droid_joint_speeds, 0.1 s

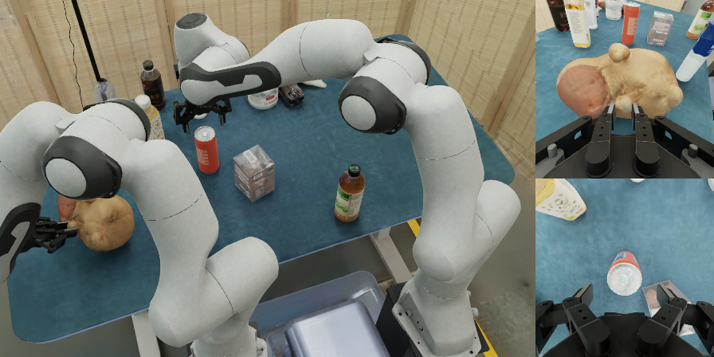R joints 27 33 14 -88 -7 119 -8, 547 178 178, -3 1 -100, 8 -100 -1, 85. L joints 23 32 40 -117 -57 90 106, 360 559 115, 35 -73 -59, -86 -50 11, 22. Camera -471 276 1277, 59 -15 -80, -26 -97 0

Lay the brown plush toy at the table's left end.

[-0.02, -0.01, 0.02, -0.03, -0.01, 0.04, 0.02, 0.00, 0.05, 0.08, -0.03, 0.06, -0.01, -0.01, 0.03, 1.00]
